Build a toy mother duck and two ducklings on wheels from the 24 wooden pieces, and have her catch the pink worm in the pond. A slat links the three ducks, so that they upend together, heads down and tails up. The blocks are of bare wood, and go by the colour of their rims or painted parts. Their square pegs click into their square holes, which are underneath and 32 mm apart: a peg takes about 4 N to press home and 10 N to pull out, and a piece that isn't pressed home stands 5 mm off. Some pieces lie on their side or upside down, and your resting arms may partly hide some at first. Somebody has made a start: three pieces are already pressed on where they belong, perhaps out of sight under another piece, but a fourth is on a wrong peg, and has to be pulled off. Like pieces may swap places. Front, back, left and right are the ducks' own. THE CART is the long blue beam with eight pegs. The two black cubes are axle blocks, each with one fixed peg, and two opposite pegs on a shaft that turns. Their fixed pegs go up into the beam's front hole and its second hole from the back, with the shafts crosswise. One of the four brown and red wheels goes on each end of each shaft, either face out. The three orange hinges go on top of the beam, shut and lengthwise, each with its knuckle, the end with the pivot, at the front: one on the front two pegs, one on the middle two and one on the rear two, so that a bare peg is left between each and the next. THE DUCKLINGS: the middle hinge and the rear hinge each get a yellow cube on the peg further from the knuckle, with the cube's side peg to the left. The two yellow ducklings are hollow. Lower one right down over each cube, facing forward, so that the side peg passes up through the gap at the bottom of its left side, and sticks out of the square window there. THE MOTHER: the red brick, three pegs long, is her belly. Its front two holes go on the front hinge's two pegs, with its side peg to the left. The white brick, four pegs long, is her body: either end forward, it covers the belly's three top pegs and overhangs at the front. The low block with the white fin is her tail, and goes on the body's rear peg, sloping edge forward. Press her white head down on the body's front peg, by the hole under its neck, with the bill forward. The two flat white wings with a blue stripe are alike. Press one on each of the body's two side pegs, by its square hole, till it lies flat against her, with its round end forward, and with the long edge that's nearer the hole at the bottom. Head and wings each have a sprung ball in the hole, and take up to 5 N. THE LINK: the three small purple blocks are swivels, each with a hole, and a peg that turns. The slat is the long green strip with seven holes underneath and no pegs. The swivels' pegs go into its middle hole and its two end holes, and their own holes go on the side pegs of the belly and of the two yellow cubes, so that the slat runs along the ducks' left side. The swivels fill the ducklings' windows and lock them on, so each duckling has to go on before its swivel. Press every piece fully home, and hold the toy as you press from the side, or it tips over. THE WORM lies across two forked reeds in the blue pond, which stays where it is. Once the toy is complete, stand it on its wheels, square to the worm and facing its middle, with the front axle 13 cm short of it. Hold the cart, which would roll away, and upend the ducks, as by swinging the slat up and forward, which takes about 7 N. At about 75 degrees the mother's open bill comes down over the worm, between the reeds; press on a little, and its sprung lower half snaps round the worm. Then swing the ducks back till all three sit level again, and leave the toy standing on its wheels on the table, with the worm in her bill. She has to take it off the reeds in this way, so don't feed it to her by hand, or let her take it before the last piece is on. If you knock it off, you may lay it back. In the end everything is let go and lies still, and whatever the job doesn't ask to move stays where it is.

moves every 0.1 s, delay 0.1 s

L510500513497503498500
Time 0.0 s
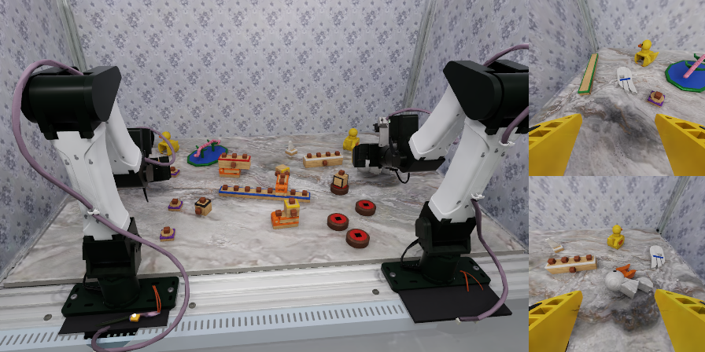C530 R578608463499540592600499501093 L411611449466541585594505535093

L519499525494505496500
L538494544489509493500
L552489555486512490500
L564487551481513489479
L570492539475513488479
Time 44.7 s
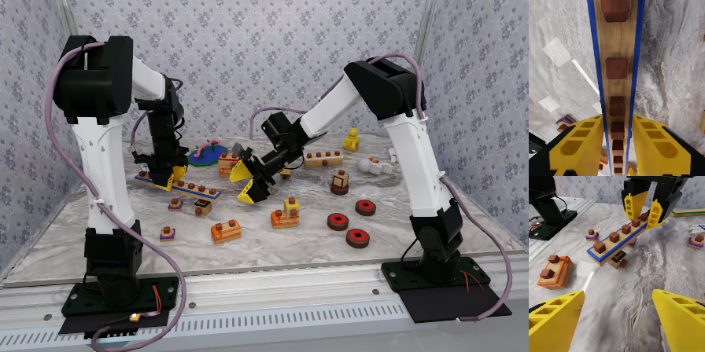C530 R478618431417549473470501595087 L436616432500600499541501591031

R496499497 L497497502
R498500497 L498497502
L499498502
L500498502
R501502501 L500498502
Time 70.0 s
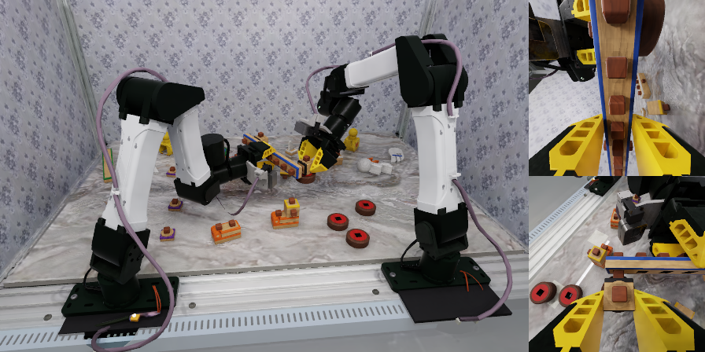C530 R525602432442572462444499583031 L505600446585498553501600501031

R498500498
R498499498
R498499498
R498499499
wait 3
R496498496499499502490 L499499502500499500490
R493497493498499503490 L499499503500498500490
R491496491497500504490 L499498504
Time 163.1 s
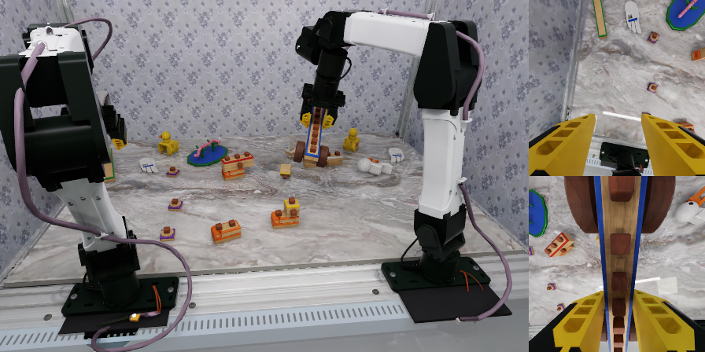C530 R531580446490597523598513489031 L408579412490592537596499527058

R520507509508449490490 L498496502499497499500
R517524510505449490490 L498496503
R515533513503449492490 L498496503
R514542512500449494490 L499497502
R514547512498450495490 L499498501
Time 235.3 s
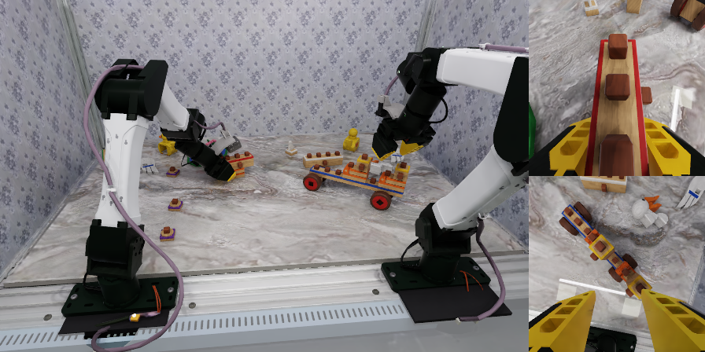C530 R575591427489593536596500528058 L474627469564571530544499410031

R531477507501518500500 L523468477499498502490
R535470506502520500500 L535470460499496502490
R537470504501521500500 L540476449500494502490
R534474499500519500500 L536486444500492502490
R530478497499517500500 L531492448502489501490
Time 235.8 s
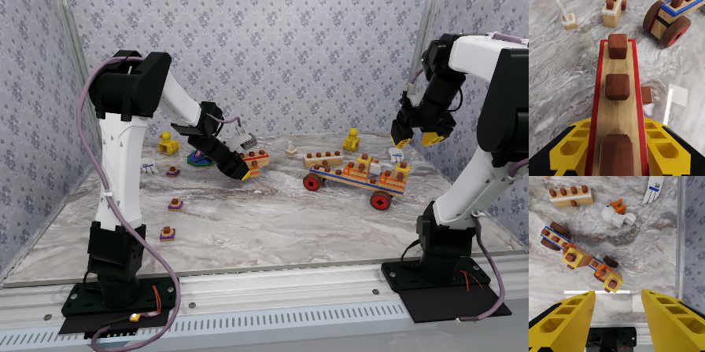C530 R588585430498592538600501503058 L487621456562574527543497410031

R523482495499514500500 L523491453504487499490
R520483495499512499500 L518488458506486497490
R512486496500508499500 L513488468508486495490
R507489497500505499500 L509489475509487494490
R503491497 L504497489508489494490
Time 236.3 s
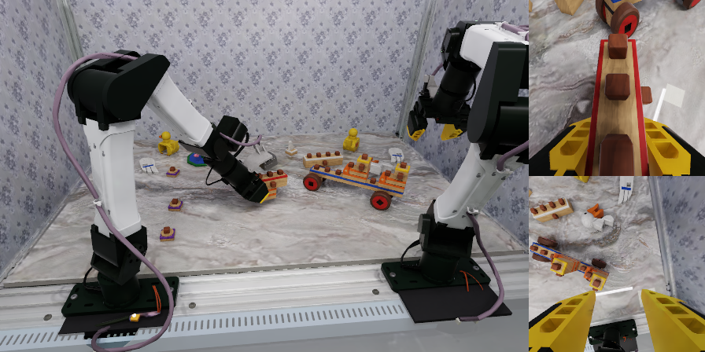C530 R596581429504593537599501487058 L497623432558576530550496414031

R503491498 L500503500508491495490
R503491499 L498498508508493495490
R503491499 L498495509507495496490
R502492500 L498497506505497498490
R501496499 L496499503504497499490
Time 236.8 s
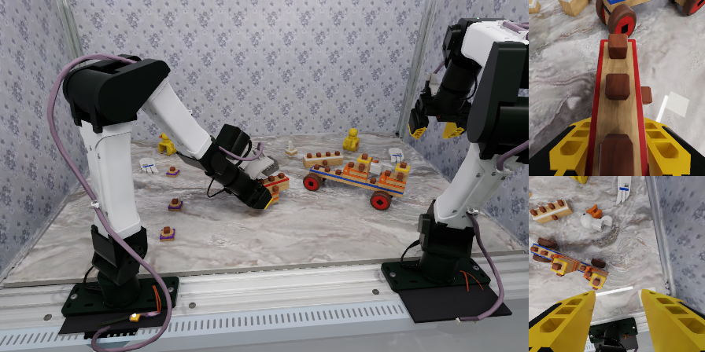C530 R597579429505593537599500486058 L499624430559572537556497417031

L496500502503498500490
L496501501503498500490
L496500501
L497499501
L499497501
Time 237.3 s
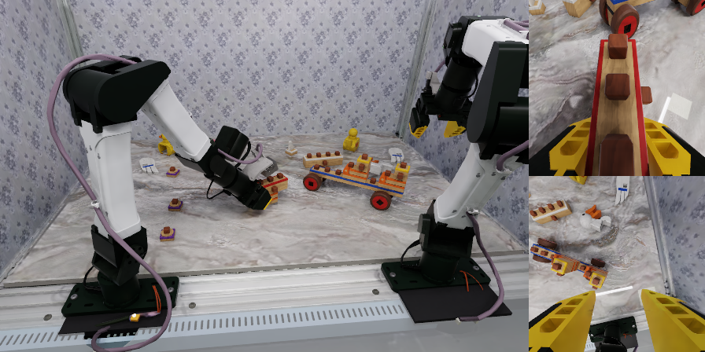C530 R597579428505593537599500485058 L498625430558572539557499418031

L500496502
L500497501
L500497500
L500498500
L500498500
L500498500
L500497500
L500498500
L500498500
L500498500
L500498500
hold
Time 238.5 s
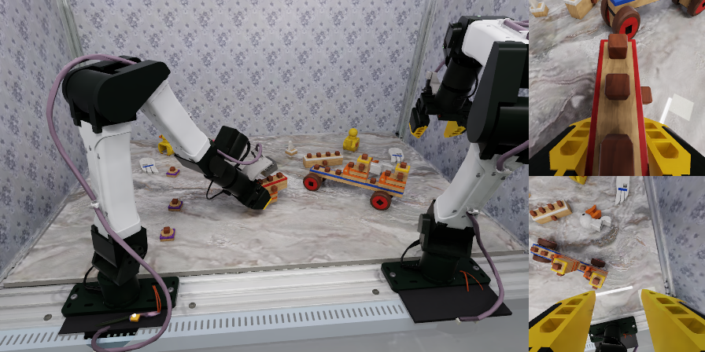C530 R597579428505593537599500485058 L498624430558571540557500418031

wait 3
L500504500
L500508500
L500509500
L500510500
L500510500
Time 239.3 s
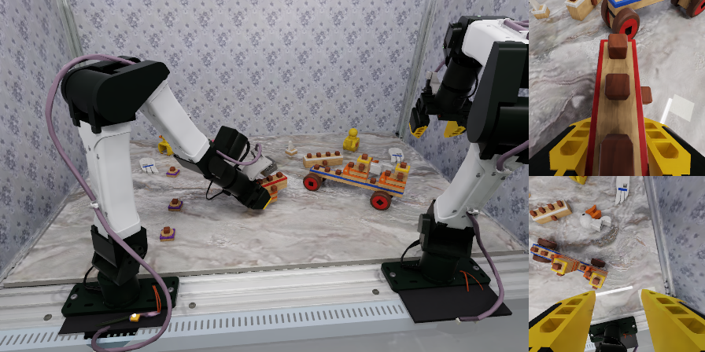C530 R597579428505593537599500485058 L498624430558570541557500418031

L500510500
L500510500
L500511500
L500511499
L500510499
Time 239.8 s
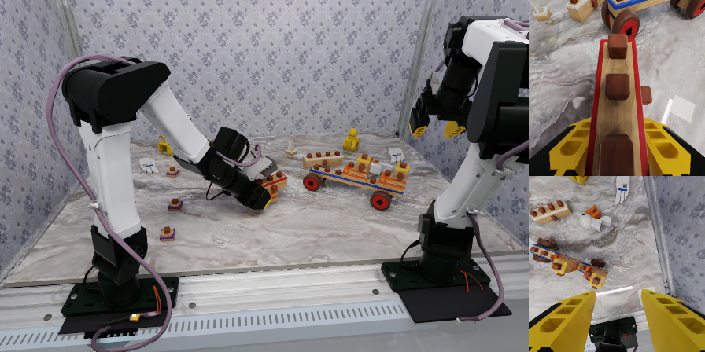C530 R597579428505593537599500485058 L498624430559569541557500418031

L500506499
L500502500
hold
hold
L501501500500500500529
L501500500500500500529
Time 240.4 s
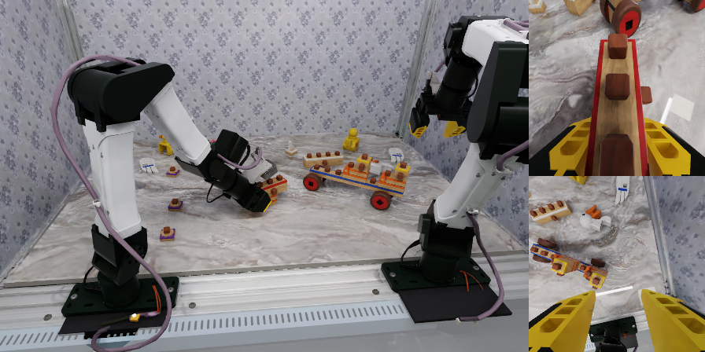C530 R597579428505593537599500485058 L498627430558571540557500418032

L500500500500500500525
hold
L499502499
L499502498
L499502498
L499502499
R493500507499493499500 L499502499
R485500513497485498500 L499502499
R472502523495473496500 L496498496
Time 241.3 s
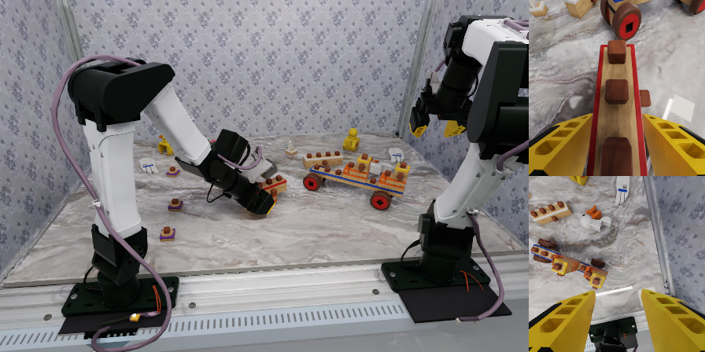C530 R597578429505593538599500487058 L498626431559570541557500418059

R461507529491464494500 L493494494
R451512529490458493500 L490489492
R447513527489455492500 L488482490
R444515521489454491500 L488472492
R442517517489453490500 L488468493
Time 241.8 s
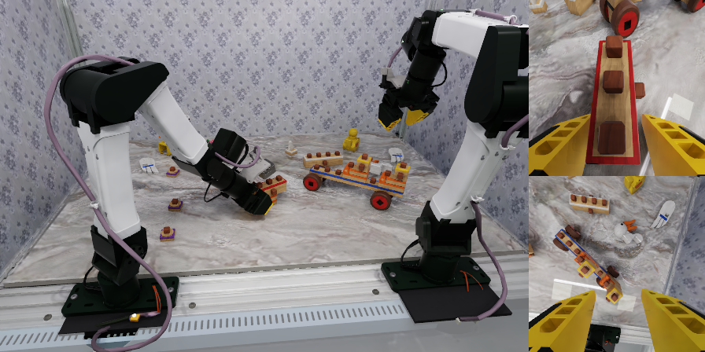C530 R581578441496594534596494528058 L497625429558571540557499418059

R438521509489453489500 L486465490
R437523504489453489500 L486463489
R435526499490453489500 L485454486
R435528495490453488500 L484446485
R433531488490453488500 L477437480499501500500
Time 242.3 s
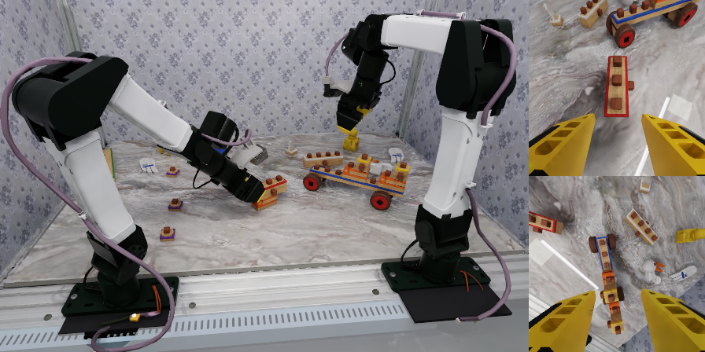C530 R554582450488596524562489577058 L492614426557571541559499419059

R432532484490452487500 L469434474498499501500
R433535476490452487500 L449442468495492504500
R435537471491452487500 L433452463491487507500
R437539462491453487500 L418469461486478510500
R439541458491453486500 L412482459482473512500
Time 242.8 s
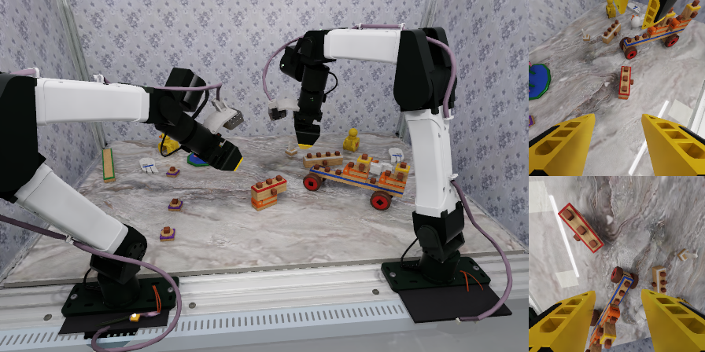C530 R520592446488599511499489599058 L475587419553570548568500427059

R447541456492456486500 L414496456480470512500
R455541455492459486500 L418502454479468512500
R475540464493470487500 L432504454480471510500
R489539474494479489500 L444501456482473509500
R502531484495488490500 L456500463485477507500
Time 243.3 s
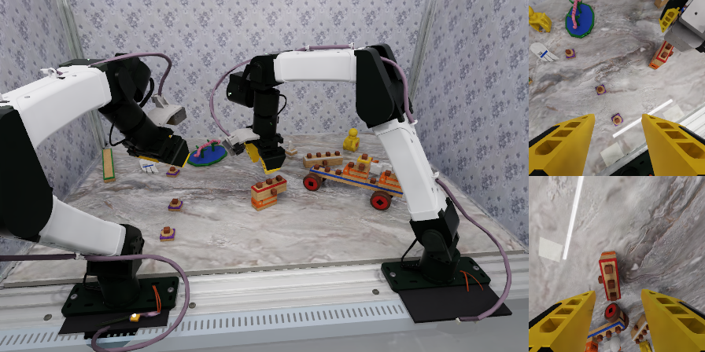C530 R496602433492600504453493588058 L446585410526584548590497457059

R508526491496493492500 L462498469487478506500
R509524493495495492500 L470499484490482504500
R510524493495496492500 L477500498492485504500
R509522492495497492500 L486501509495491503500
R509522492495497492500 L491502515497494502500
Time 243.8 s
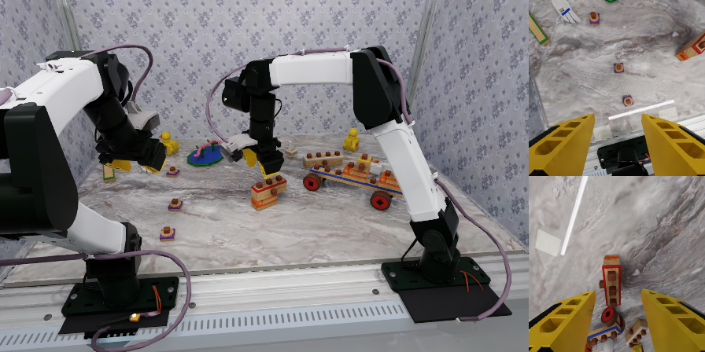C530 R495604431493600503445494583058 L432587403509592538598498482059

R509520493495498493500 L494499519501496502500
R508514494496499495500 L495495522504497502500
R505505496498500497500 L496494521505497502500
R503500498 L497494521505497502500
R502499498 L498493519505498502500
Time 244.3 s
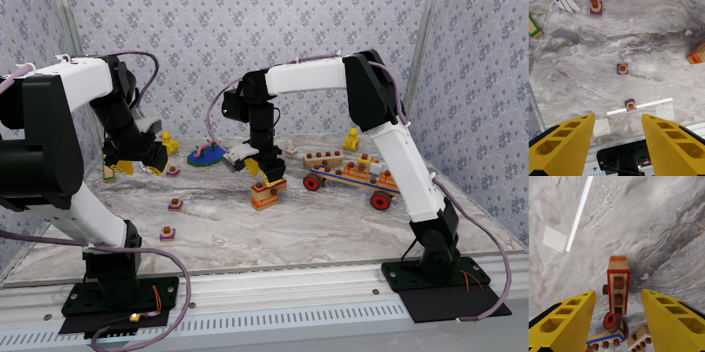C530 R497610430499600499444500583058 L431592409508594533599497486059

R502499498 L498494518504499502500
R502498498 L498492513504499502500
R502498498 L498490509505499502500
R502498498 L498488506505499502500
R501499499 L498488504504499501500
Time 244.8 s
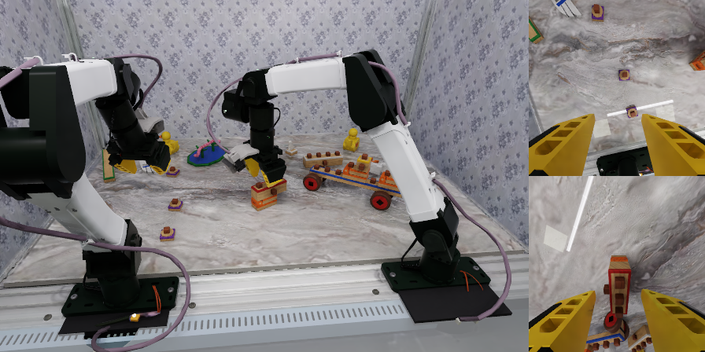C530 R497610430500600499444501583058 L431594413507594533599497487059

L498488503504499501500
L498488503504499501500
L499490502503499501500
L499493501
L499496499
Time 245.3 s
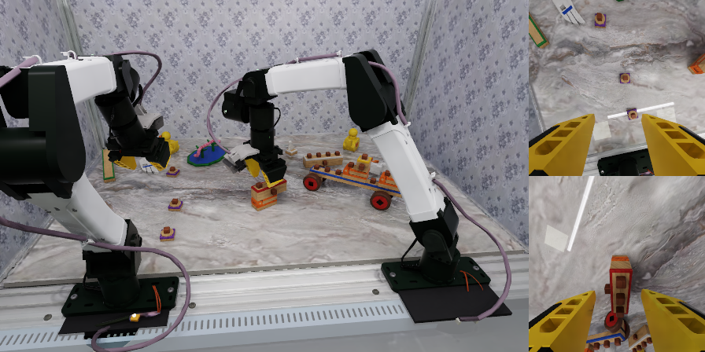C530 R497610430500600498444501583058 L431592415507593536599498487059

L500498498
L500499498
hold
hold
hold
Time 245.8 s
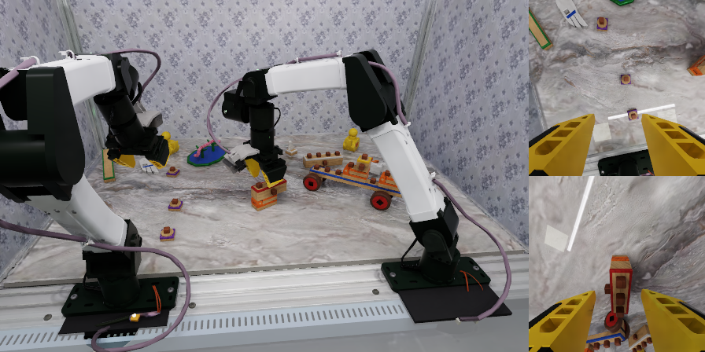C530 R497610430500600498444501583058 L430590415506592538599499487059

hold
hold
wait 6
R499506501
R499513501
R499519501
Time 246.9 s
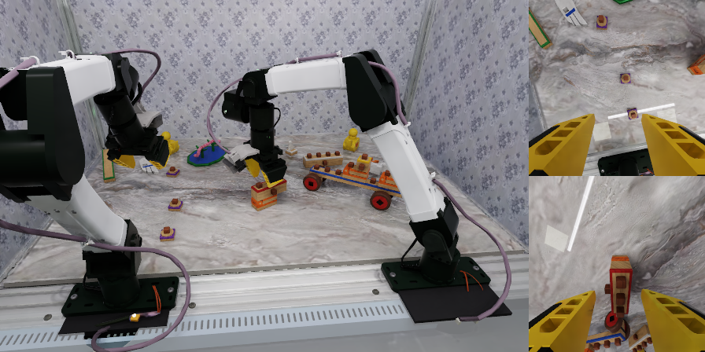C530 R498610429501600498444502583058 L430591414506593537599498487059

R496523503
R493519506502499503500
R491517507503499504500
R491512508503499504500
R492509507502499503500
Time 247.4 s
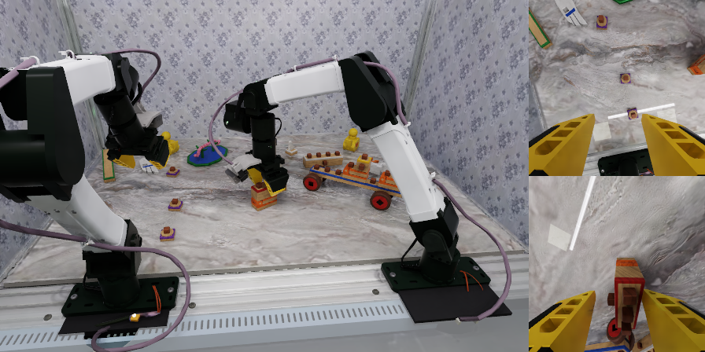C530 R499616428502600497444504583058 L430591414506593537599498487059

R492505506502499503500
R493505506502499503500
R493505506502499503500
R493505506502499502500
R495505504
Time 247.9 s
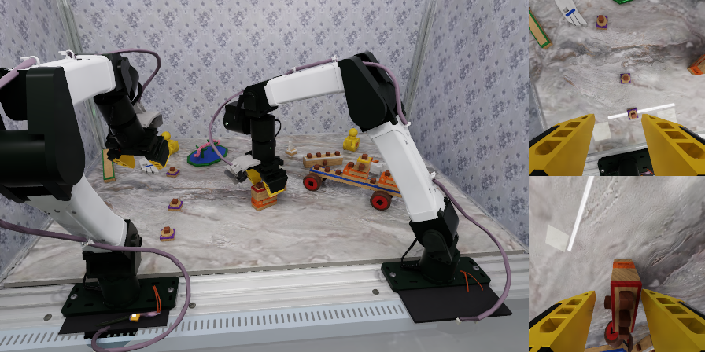C530 R498617429501600498444502583058 L430591414506593537599498487059

R497505503
R498505502
R499504501
R500502500
hold
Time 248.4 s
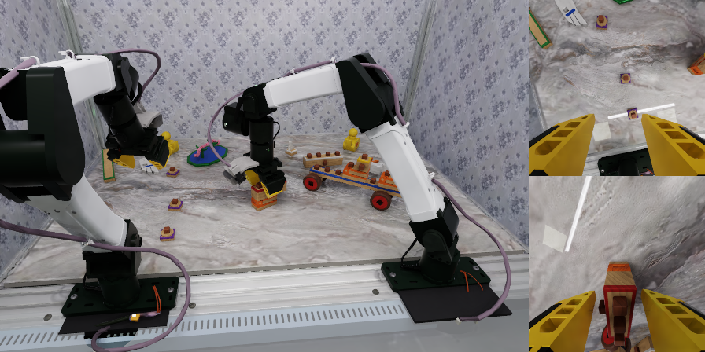C530 R497618430500600499444501583058 L430591414506593537599498487059

hold
hold
R500499500500500500460
R500499500500500500460
R500499500500500501461
R500499500500500500469
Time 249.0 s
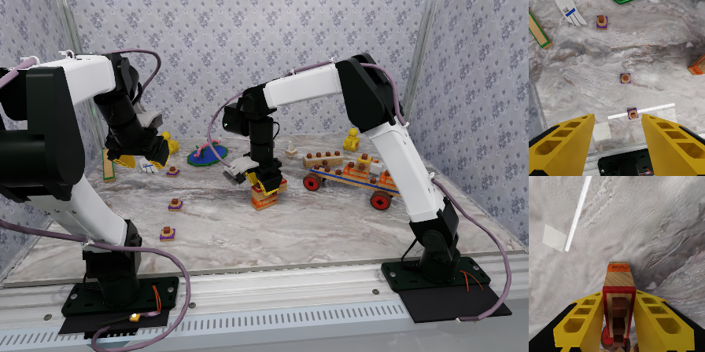C530 R497619430500600499443501582031 L430591414506593537599498487059

R500499500500500500469
R501499500500500500469
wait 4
R501484501500501500490
R501470502500502501490
R511448513502511504490
R522432522504521506490
R540424530504532507490
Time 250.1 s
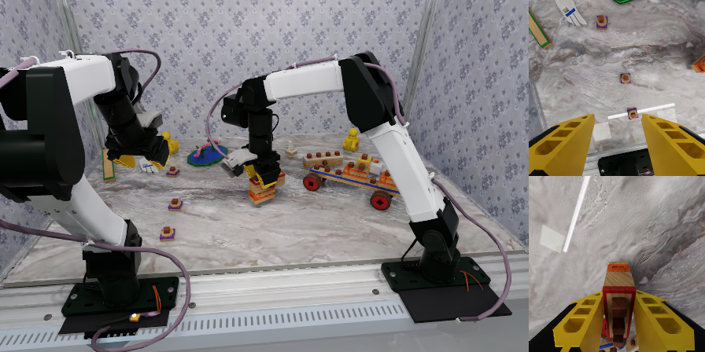C530 R496614431498600500443499582031 L430591414506593537599498487059

R551414534506539510490
R559422532506544510490
R562436527503547508490
R562467523498548503490
R561491522493549499490
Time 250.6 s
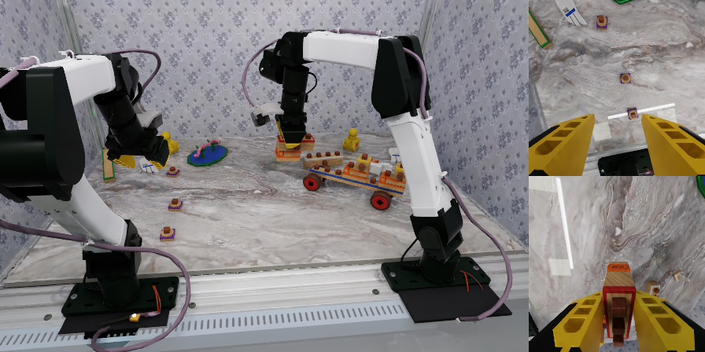C530 R513592446491599509485490598031 L430591414506593537599498487059

R556509516490545497490
R552519511489542495490
R538527503490532495490
R526533498490524495490
R513524497494515497490
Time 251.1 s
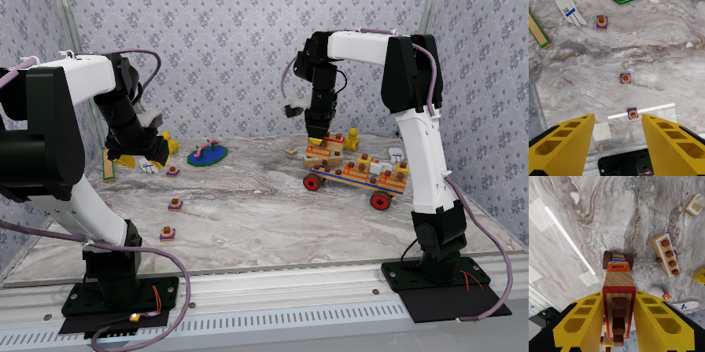C530 R536595455499600502540498592031 L430591414506593537599498487059

R503513501498509499490
R499504504501506501490
R498501504501504501490
R499501503501504501490
R499501502500503501490
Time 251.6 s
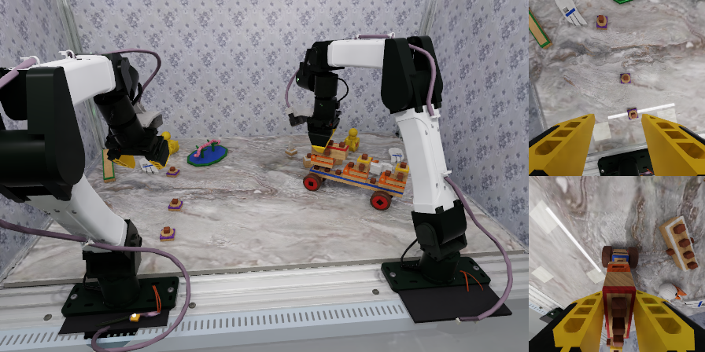C530 R538599454501600498546501589031 L430591414506593537599498487059

R499501502
hold
hold
hold
hold
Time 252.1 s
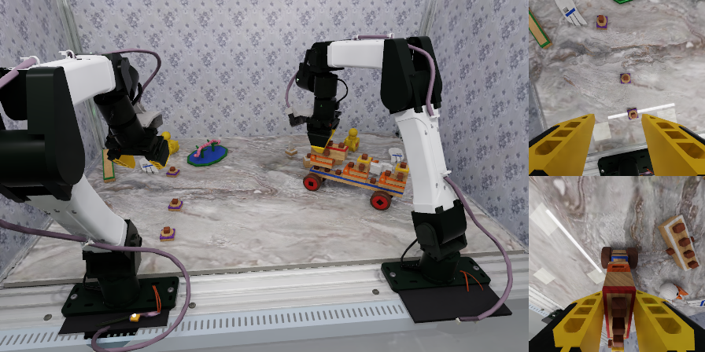C530 R538599454501600498549501587031 L430591414506593537599498487059

hold
R500501501
R500503502501501501490
R500503502
R501503500
R501502498
R501502497
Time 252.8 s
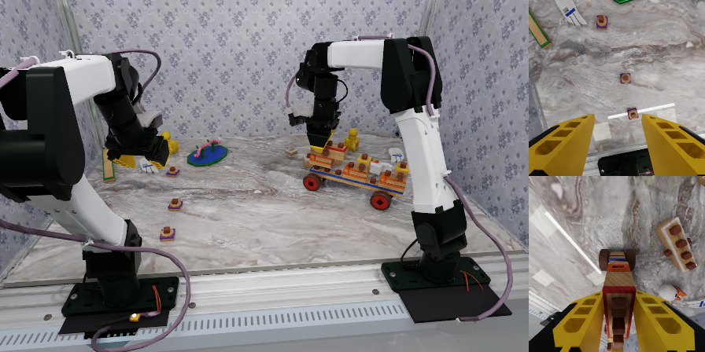C530 R538600455500600500549500587031 L430591414506593537599498487059

R501501497
R501501497
R501500498
R500498499
R500497499
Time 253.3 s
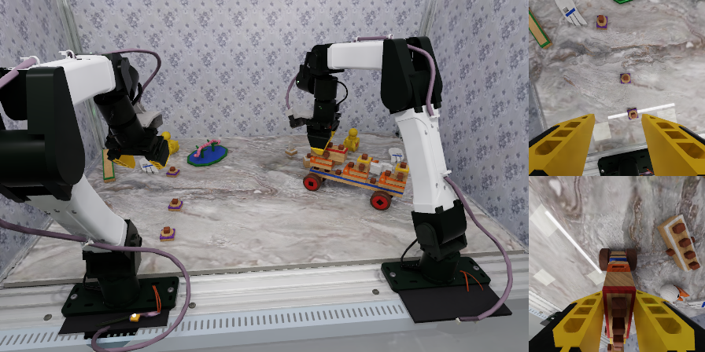C530 R538601455501600499549501587031 L430591414506593537599498487059

R500498499
R500498499
R500497500
R500497500
R499497500
R499497500
R499497500
R499497500
R499497500
R499497500
R499497500
R500497500
R500497500
R500497500
R500498500
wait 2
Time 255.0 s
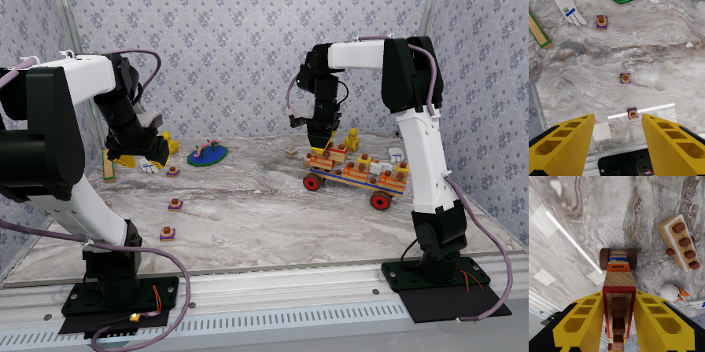C530 R538601454500600499550501587031 L430591414506593537599498487059

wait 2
R500503500
R500506500498499499490
R500508500
R500508500
R500508500
R500508500
R500508500
R500508500
R500508500
R500508500
R500507500
R500507500
R500507500
R500504500
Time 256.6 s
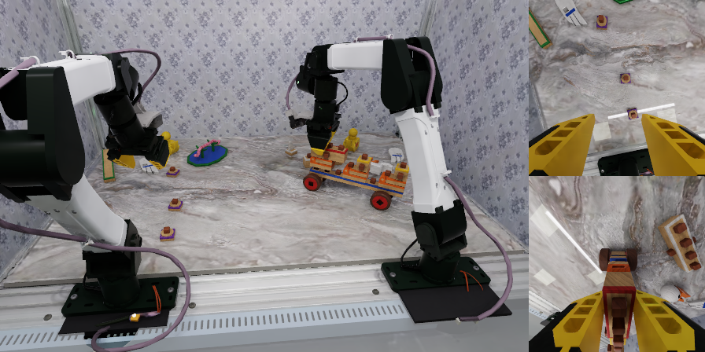C530 R538601455500600498549501587031 L430591414506593537599498488059

hold
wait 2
R501506498499500500490
R501511497498500499490
R501515496497500499490
R502518496496500499490
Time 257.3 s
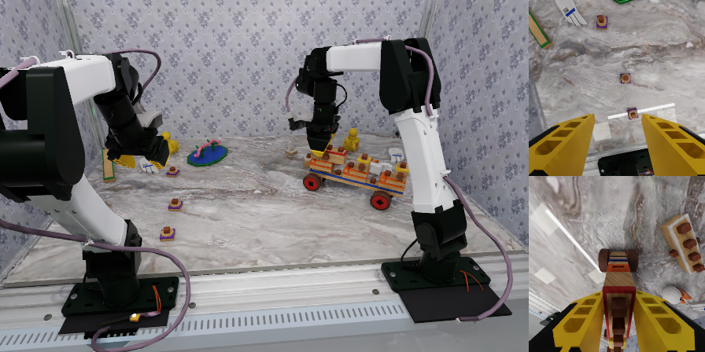C530 R538603455501600497549502587031 L430591414506593537599498488059

R502520495496500498490
R502518495496500498490
R502519495496501498490
R502522494495501498490
R503525493494501498490
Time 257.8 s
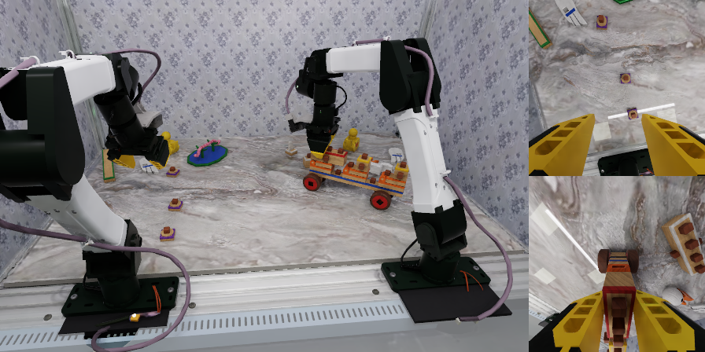C530 R538604455501600497549502587031 L430591414506593537599498488059

R503527492494501497490
R503527492494500497490
R505527492493500496490
R505527492493501496490
R505527492493500496490
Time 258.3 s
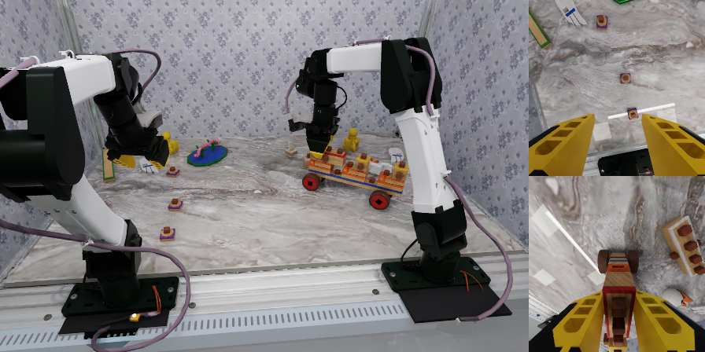C530 R538604455500600498549502587031 L430591414506593537599498488059

R505527492493500496490
R505527491493500496490
R505527491493501496490
R505527491493501496490
R496520498494500497490
R487513504496500498490
R481508509498500499490
R480504512500500499490
R484503509
R488502507501501499490
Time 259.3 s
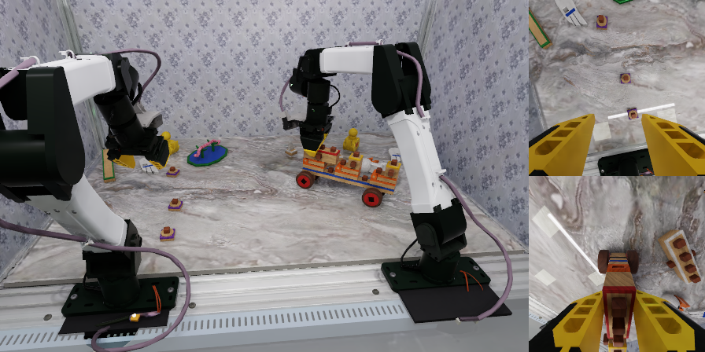C530 R533604458499600498548502587031 L430591414506593537599498488059

R493502504
R497502503
R497502503
R497502502
R497502502
R497502502
R498502502
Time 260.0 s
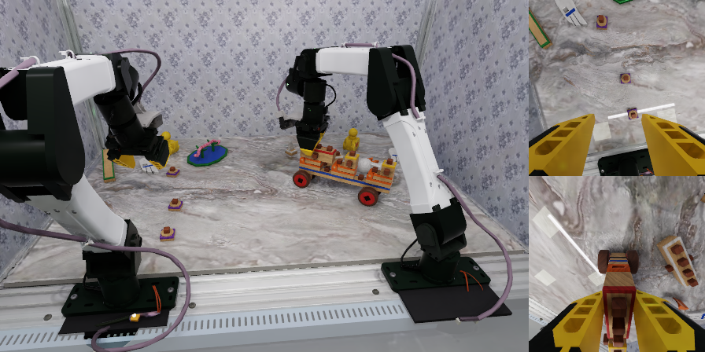C530 R531604459499600498548502587031 L430591414506593537599498488059

R499502502
R500502501
R500502501
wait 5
R500501501499500500528
R500501500499500500528
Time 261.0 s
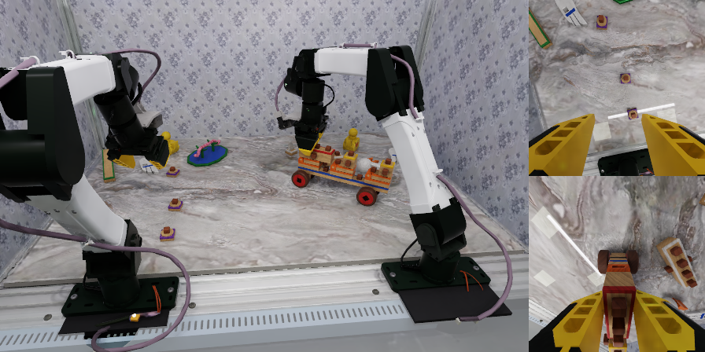C530 R530604459499600499549501587033 L430591414506593537599498488059

R501501500500500500524
R501494500
R501490499
R502490498
R502475501503500502500
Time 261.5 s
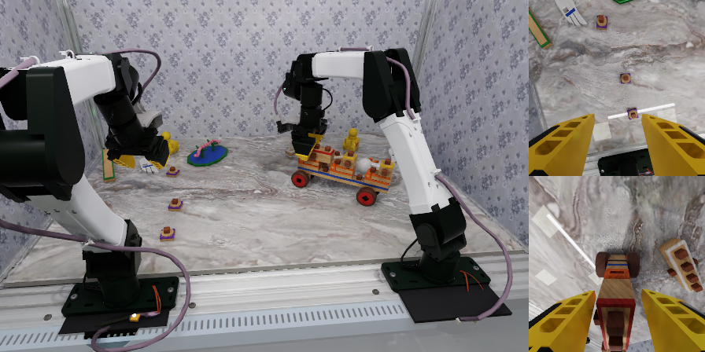C530 R530607460500600497549502587058 L430591414506593537599498488059

R501460503505501503500
R502436513517507508511
R506422520527512511511
R515420527532520513506
R520422539536526515500
R525441552534534514500
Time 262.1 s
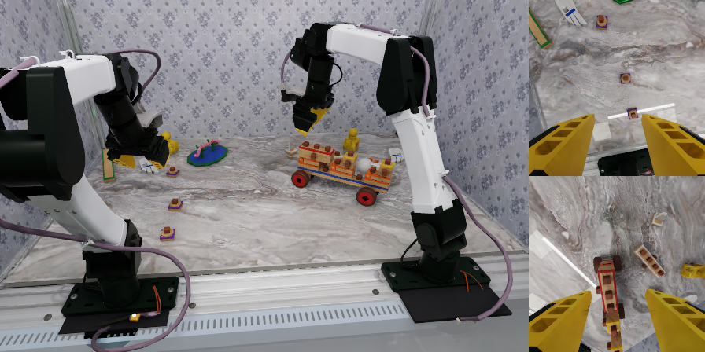C530 R531585465490597522559488580069 L430591414506593537599498488059

R529458560530539513500
R533473566525543512500
R537478568523546512500
R541485569523547513500
R543492572523548513500
